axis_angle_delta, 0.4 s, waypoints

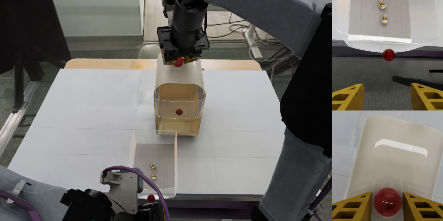R 353 -86 230, 41 8 -91, 21 -98 1, 27. L 47 -15 63, 59 -24 -77, -1 -96 30, 44. Camera -127 -63 559, 68 1 -73, 2 -100 0

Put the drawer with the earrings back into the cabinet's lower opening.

right position: -0.1 0.1 -0.3; rotation: -0.21 0.69 -0.69 0.5; gripper: 0.0
left position: 0.6 -0.6 1.6; rotation: -0.81 -0.57 0.17 4.9; gripper: 4.4
